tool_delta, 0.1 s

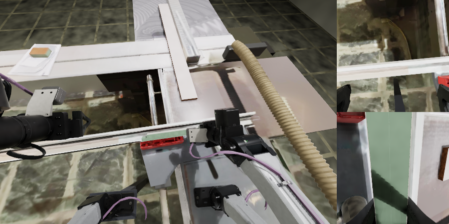R 169 514 151, -18 88 43, -13 -46 88, 26. L -287 342 121, -2 89 45, 100 -1 7, 90. Camera 637, 3 90 43, 100 -3 0

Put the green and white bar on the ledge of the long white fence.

R509522493493504498474
